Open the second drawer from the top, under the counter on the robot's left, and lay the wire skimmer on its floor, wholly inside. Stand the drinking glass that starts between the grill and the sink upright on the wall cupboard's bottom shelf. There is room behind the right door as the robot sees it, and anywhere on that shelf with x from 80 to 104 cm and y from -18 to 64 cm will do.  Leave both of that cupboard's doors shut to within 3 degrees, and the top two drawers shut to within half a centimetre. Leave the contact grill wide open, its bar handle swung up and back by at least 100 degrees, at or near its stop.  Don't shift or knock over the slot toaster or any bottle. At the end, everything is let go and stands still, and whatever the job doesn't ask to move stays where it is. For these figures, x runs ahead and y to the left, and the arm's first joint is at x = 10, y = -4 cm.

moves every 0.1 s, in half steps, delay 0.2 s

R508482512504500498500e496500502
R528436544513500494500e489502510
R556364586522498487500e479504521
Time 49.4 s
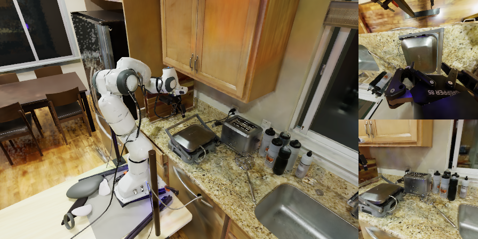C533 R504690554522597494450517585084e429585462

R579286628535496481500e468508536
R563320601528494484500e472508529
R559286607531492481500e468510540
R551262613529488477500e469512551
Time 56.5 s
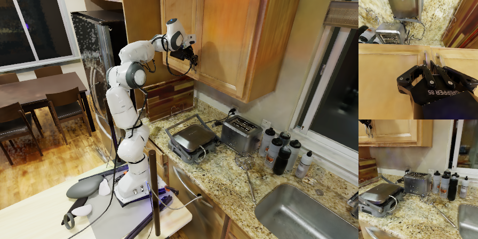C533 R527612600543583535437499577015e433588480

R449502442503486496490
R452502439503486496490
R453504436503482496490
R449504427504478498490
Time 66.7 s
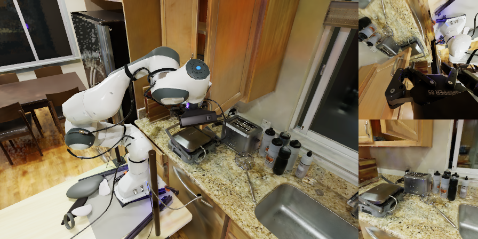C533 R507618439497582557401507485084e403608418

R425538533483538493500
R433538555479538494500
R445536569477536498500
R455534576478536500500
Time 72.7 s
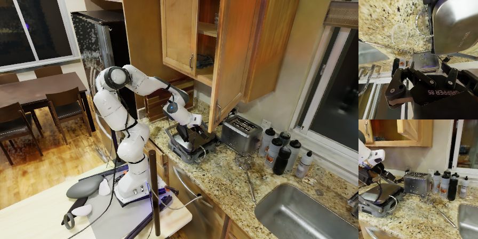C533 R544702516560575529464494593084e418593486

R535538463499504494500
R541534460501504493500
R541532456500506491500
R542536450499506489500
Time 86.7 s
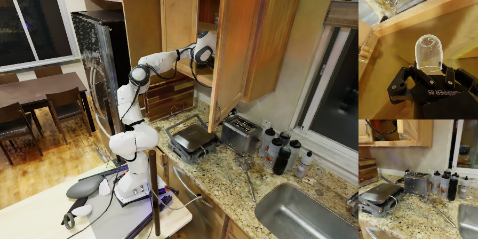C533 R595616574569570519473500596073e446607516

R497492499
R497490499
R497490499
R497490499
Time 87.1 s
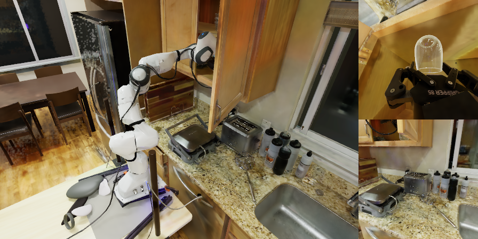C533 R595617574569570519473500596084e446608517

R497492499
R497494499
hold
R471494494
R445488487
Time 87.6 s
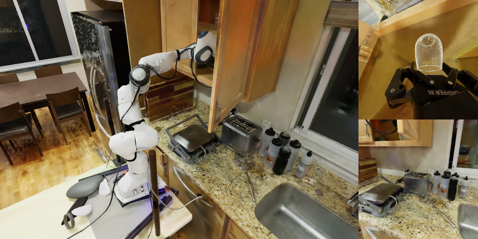C533 R595616574569570519473500596084e446608517

R424488482
R420494477
R428504475
R453514476
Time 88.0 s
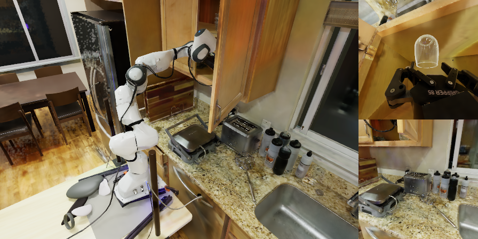C533 R590611574570569520473499596084e441607516

R463516474
R470518475
R470516475494502501500
R471516477494502501500
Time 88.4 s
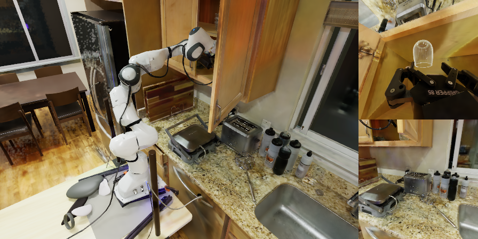C533 R582610573569569522472498596084e434605513

R472516478494500501500
R474516479494500501500
R474514479494500501500
R477514480494500501500
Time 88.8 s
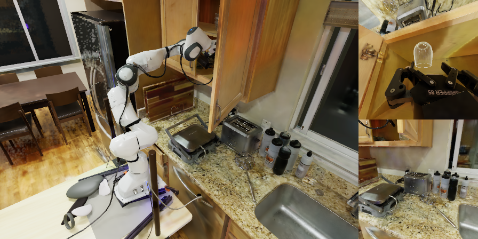C533 R579609572569569522473497596084e431605513

R482516482492500502500
R487520482492500502500
R489520483492500502500
R492520484492500502500
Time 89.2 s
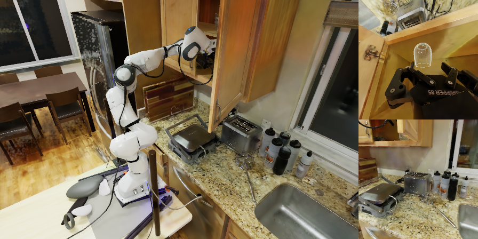C533 R577608571569569522473497596084e429605512

R492520484492500502500
R493520486492500502500
R494516487494500501500
R496510491
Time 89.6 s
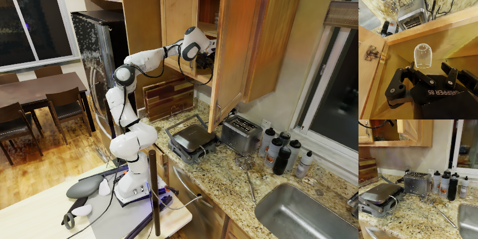C533 R576609570569569521473498596084e428605512

R497504495
hold
hold
hold
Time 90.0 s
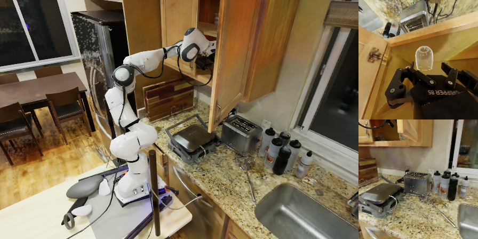C533 R575611569569570519473500596084e427605512

hold
R474494488505492502460
R448490476511484504460
R424486468518478505460
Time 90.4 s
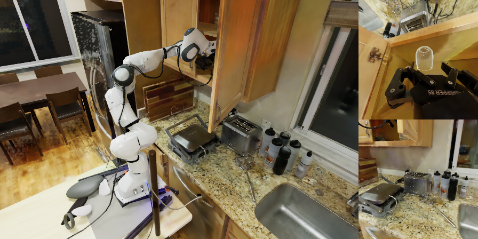C533 R575611569569570519473500596082e426605511

R429492477519478506460
R427496478521476507460
R427500478521474507460
R421498474523472506460
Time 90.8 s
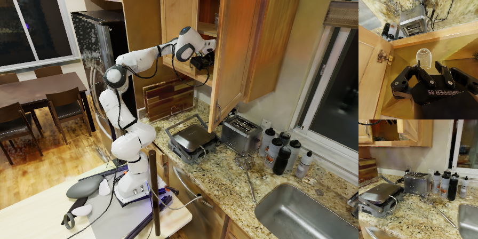C533 R566607563567569527465496594045e417603505

R435500481519478506469
R429500479519478506479
R424498477519476506489
R414494471521474506500e440504432
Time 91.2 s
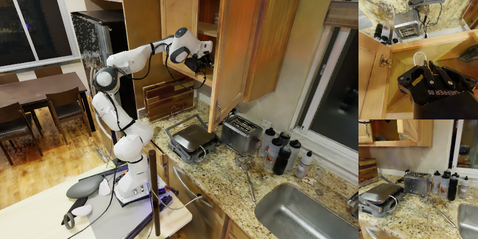C533 R555606558561568541455487588006e409601495

R426494476518480505500
R421492476518478505500
R418494478518478505500
R411492473520474504500
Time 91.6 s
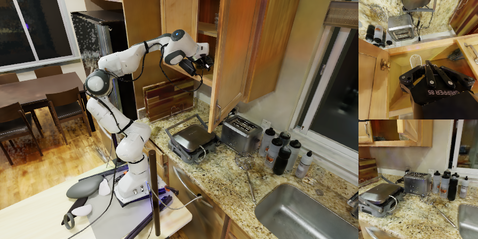C533 R545604553554566553446479582000e402600486

R427492478517480503500
R423490475520478504500
R419490475520478504500
R411488473521474506500
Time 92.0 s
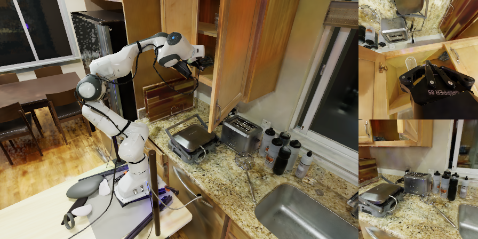C533 R534602548546563563438472573000e395602478

R425490479517480503500
R425488474517480503500
R423488471517480503500
R417484463518478505500
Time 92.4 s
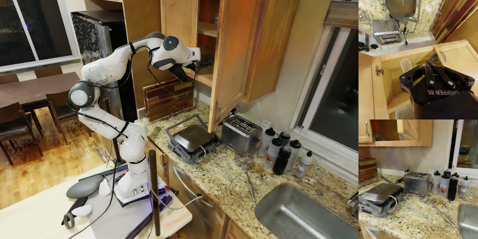C533 R523601542537559572432465564000e389605471

R432486471515482504500
R438484464513482503500e476520456
R440484456508484503500e481518456
R437484444506484504500
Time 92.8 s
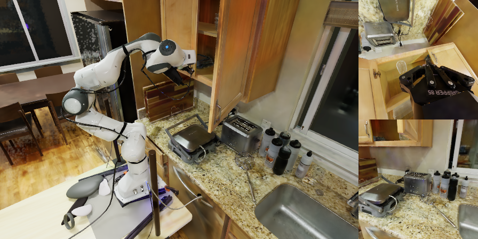C533 R513599536529555579427459555000e384609464

R449486451502488504500
R449486447502488504500
R450488444500488504500
R446486435500486504500
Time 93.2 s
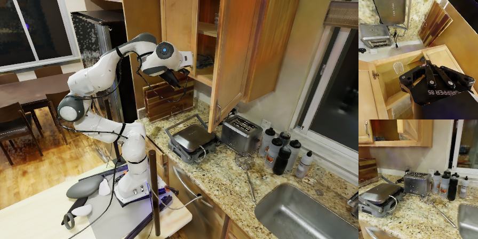C533 R504596527522552582424456548000e382611459

R457486448499490503500
R456480446499488503500
R452478443497488504500
R448474434497486504500
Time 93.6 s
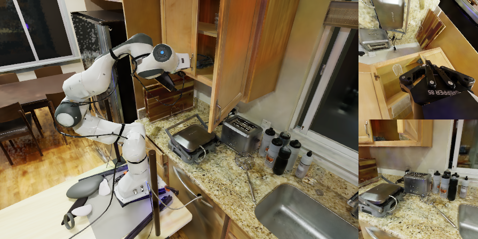C533 R497595517515552584423453543000e380613455

R459474444497490504500
R458474442499490503500
R455474440497488504500
R449472433497488504500
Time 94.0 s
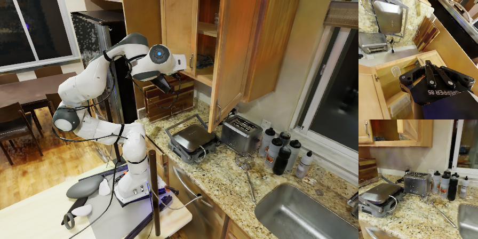C533 R489593506509552585421451538000e379615450

R459474444497490504500
R464472440496488502500
R465474433495488503500
R462472423495486503500
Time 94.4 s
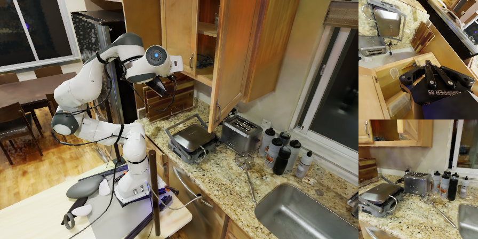C533 R482591497503552585420449533000e379616446

R474474437496488502500
R500478436493488499500
R524484430489486496500
R542486422487486495500
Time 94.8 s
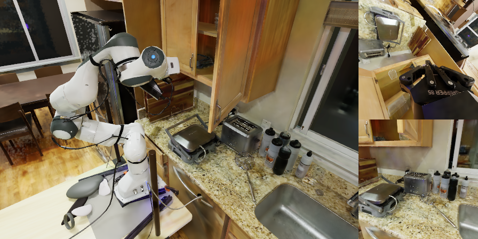C533 R477590487498552585419449529000e380616442

R542484437489488496500
R551484437487486495500e571446458
R558486436486486494500
R565488428484486490500
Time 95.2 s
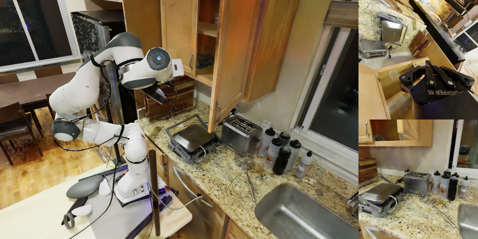C533 R481591475494555583416452526000e386612435

R555484440488488493500
R557484439486488494500
R559486433485488492500
R566486425484488490500
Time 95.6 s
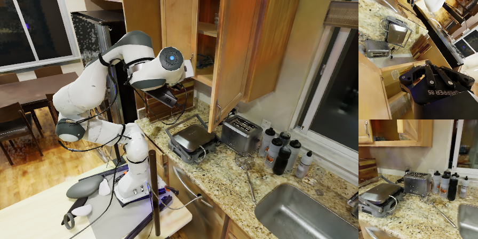C533 R487592467491558581414455523000e393608429

R557484439485490492500
R559484438485490492500
R559484435485488492500
R566486425484488490500
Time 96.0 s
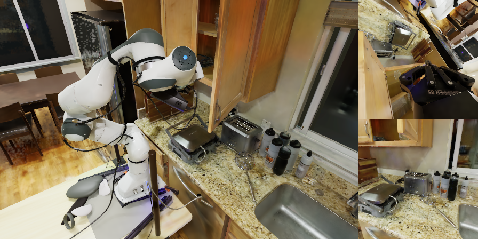C533 R494593457490563577411460521000e402604425

R557484439487490491500
R559482438487490491500
R559482435484488490500
R564484426483488488500
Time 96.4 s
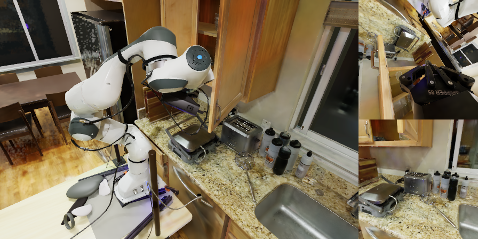C533 R502594446488567574408464517000e413600421

R558482440485490492500
R559482440484490490500
R562480436484490490500
R568480429482488486500
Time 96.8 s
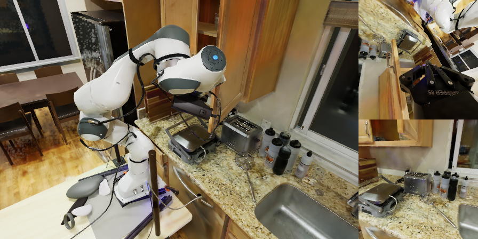C533 R509595437486570570406468513000e422598419

R557478443484490490500
R568474466484488486500
R581470487484484481500
R593468499484482477500
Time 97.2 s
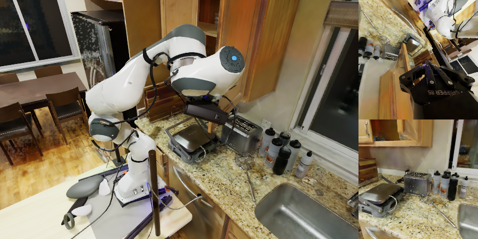C533 R517597427485573567405472509000e434597417

R571468503486486480500
R568466520488486479500
R567462532489486477500
R573462540489486474500
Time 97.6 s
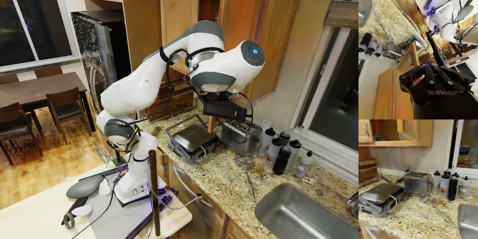C533 R529597427484576563402479501000e446597416

R570464537493490477500
R567466536493492477500e553500516
R562468530494492478500
R555468526494494478500
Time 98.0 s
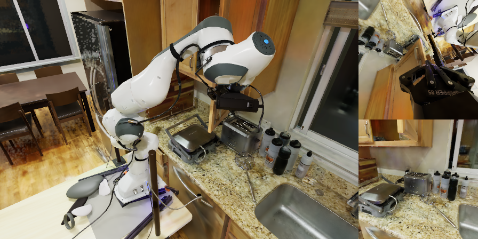C533 R538595432485579560401486494000e454597417

R549468523497494481500
R540468518498496483500
R536468514498498483500
R530468512499498485500
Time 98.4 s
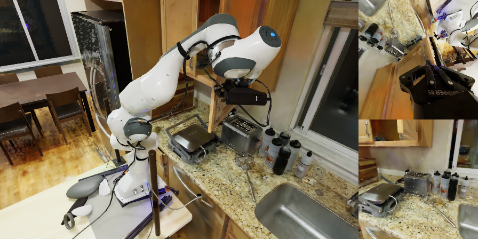C533 R544595436486581557401491489000e459598418

R530468512499498485500
R529470513499498485500
R529470513499498485500
R525470510500500487500
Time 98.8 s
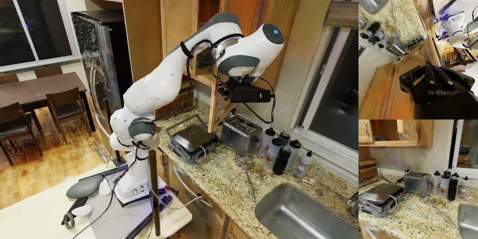C533 R547594438487582556401493487000e462598419

R519470506500502487500
R515472504501502488500
R513472503501502488500
R513472503501502488500
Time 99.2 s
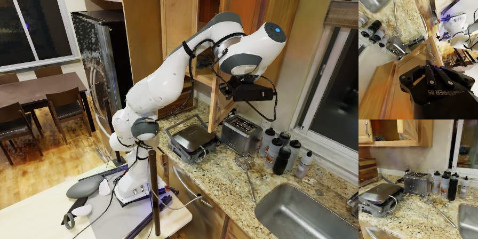C533 R549594439487582556401495485000e464598420

R513472503501502488500
R508476503500502491500
R504484505
R502490504
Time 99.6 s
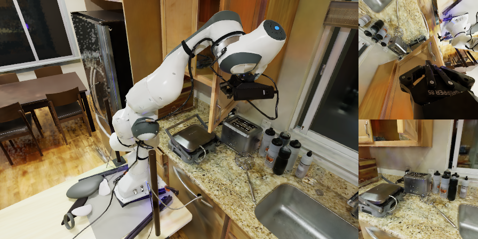C533 R550592439490582557401498486000e465598420

R502496504
hold
hold
hold
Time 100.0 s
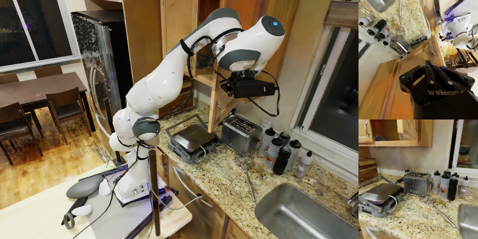C533 R551590439492582557401500486000e465598420

hold
R473502513501506502500
R447502528501510502500
R423504542501516502500
R412508552500520504500
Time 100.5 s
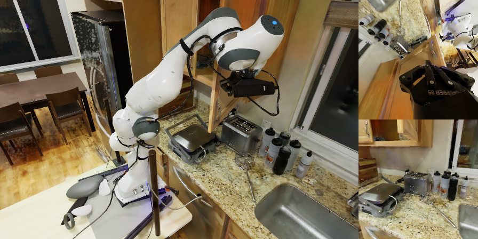C533 R550589440493582556401501486000e463598420

R412518561501520506500
R416522570504520507500
R416522579506518508500
R416518588510518506500
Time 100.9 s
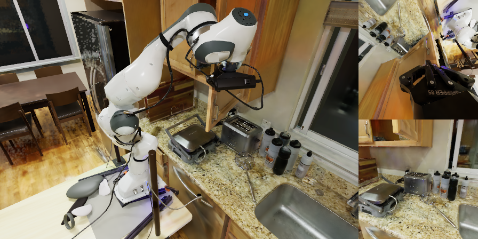C533 R538588445499584554400503494000e444594421

R417514594513518505500
R417514599513518505500
R433514586513514505500
R435514585513514505500
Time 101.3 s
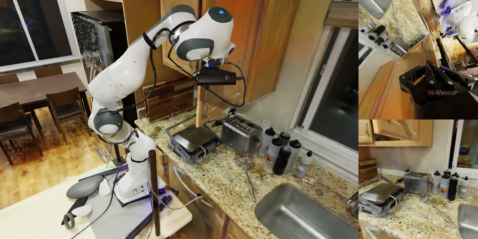C533 R528589453503585552400502502000e430595422

R433514586511514504500
R426512590511516504500
R434512575509514505500
R435512576509516505500
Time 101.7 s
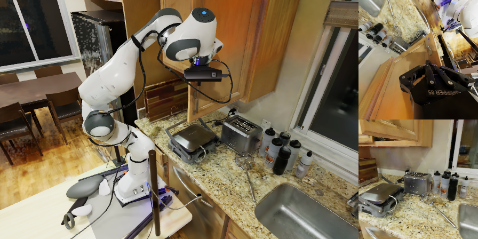C533 R521589464506584553400502508000e420597422

R437512580509518505500
R435514590509518505500
R442514577508516503500
R444514581508516503500
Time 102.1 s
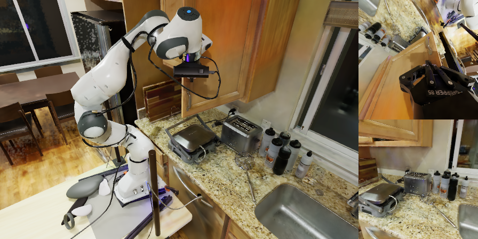C533 R513588476510584554401502516000e412600422

R448514584506518504500
R446514594507520505500
R454514578507516505500
R458516583507516505500
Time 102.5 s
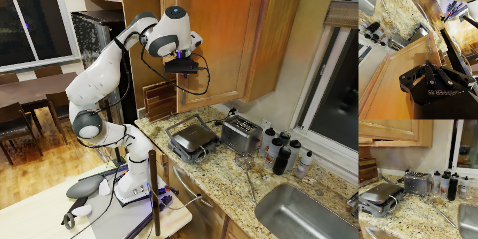C533 R508588485514583553402503521000e407602424

R462516586507518505500
R462516595506520504500
R465516579506518504500
R469516582504518505500
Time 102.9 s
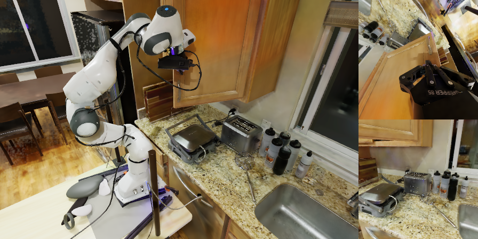C533 R503588497517583553404502527000e403603426

R473516585505518506500
R476516592505520506500
R480518577505518506500e470502539
R487518582504518505500e474498546
